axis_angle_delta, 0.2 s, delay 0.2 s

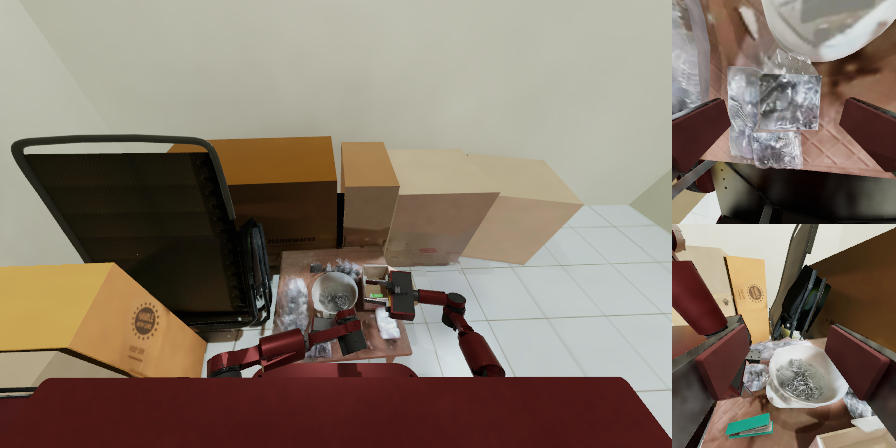R 494 -116 224, 15 99 -5, 99 -15 0, 63. L 418 27 41, 17 20 -96, -1 -98 -20, 92. Base. Camera 93 0 949, 71 0 -70, 0 -100 0

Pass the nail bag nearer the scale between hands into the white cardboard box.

right rotation: -0.30 0.82 -0.49 0.1; gripper: 8.6
left position: -0.1 0.1 -0.2; rotation: 0.89 0.38 0.24 0.4; gripper: 6.8
base: 0.0 0.0 0.0
